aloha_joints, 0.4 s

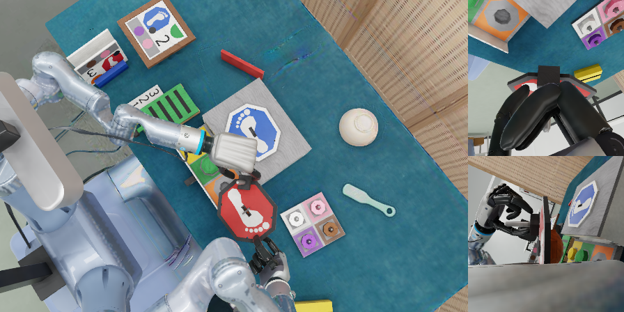R joints 95 -86 -90 -92 -82 83 -197, 334 -204 186, 32 95 -6, 33 -17 -93, 6, tips -17 93 108, -39 100 139, -39 76 93, -50 75 74, -64 75 60. L joints -43 -104 -60 -106 -9 29 128, 388 -71 221, -23 -54 -81, 71 -66 24, 43, tips 13 91 126, 34 123 150, 30 71 85, 43 79 70, 57 75 56. Camera 304 -154 1217, 10 14 -99, 82 -58 0
[-0.749, -1.820, -1.045, -1.850, -0.154, 0.514, 2.234, 0.40, 0.013, 0.091, 0.126, 0.034, 0.123, 0.150, 0.030, 0.071, 0.085, 0.043, 0.079, 0.070, 0.057, 0.075, 0.056, 1.653, -1.496, -1.571, -1.605, -1.431, 1.452, -3.440, 0.05, -0.017, 0.093, 0.108, -0.039, 0.100, 0.139, -0.039, 0.076, 0.093, -0.050, 0.075, 0.074, -0.064, 0.075, 0.060]

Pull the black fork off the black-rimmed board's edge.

[-0.738, -1.874, -1.027, -1.823, -0.109, 0.507, 2.245, 0.09, 0.011, 0.094, 0.121, 0.034, 0.115, 0.148, 0.030, 0.071, 0.085, 0.043, 0.079, 0.070, 0.057, 0.075, 0.056, 1.653, -1.496, -1.571, -1.604, -1.431, 1.453, -3.440, 0.00, -0.018, 0.093, 0.109, -0.039, 0.101, 0.140, -0.039, 0.076, 0.093, -0.050, 0.075, 0.074, -0.064, 0.075, 0.060]
